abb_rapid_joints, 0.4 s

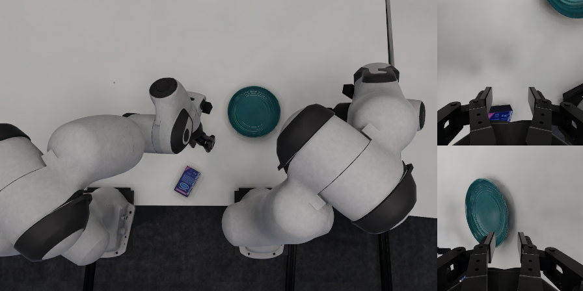R joints 8 9 -53 -151 47 117 -117, 294 -390 103, 14 67 -73, -15 -72 -68, 29. L joints -41 4 -8 -156 -47 149 -31, 203 -56 76, -32 -22 -92, -30 -90 32, 46. Camera 77 -117 1206, 11 0 -99, 0 -100 0
T_ROB_R: MoveAbsJ [7.6,8.7,-52.8,-150.5,47.3,116.8,-116.6], vmax, fine, tool0;
T_ROB_R: g_MoveTo 28.9;
T_ROB_L: MoveAbsJ [-41.4,3.7,-8.5,-156.4,-46.9,148.8,-31.3], vmax, fine, tool0;
T_ROB_L: g_MoveTo 45.6;

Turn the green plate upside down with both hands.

T_ROB_R: MoveAbsJ [7.8,10.4,-50.9,-151.2,50.3,117.7,-118.1], vmax, fine, tool0;
T_ROB_R: g_MoveTo 29.0;
T_ROB_L: MoveAbsJ [-35.8,12.3,-8.1,-147.5,-66.5,149.3,-10.4], vmax, fine, tool0;
T_ROB_L: g_MoveTo 36.3;
